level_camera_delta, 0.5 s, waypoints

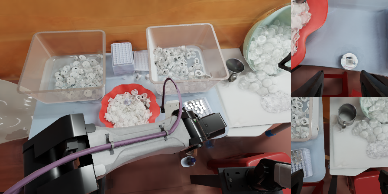R 420 338 268, -2 88 47, 100 -1 6, 90. L 100 566 151, -2 93 37, 99 -3 15, 44. Camera 652, 2 90 44, 100 -2 0

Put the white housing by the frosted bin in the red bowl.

R500500500 L517536496499498503501
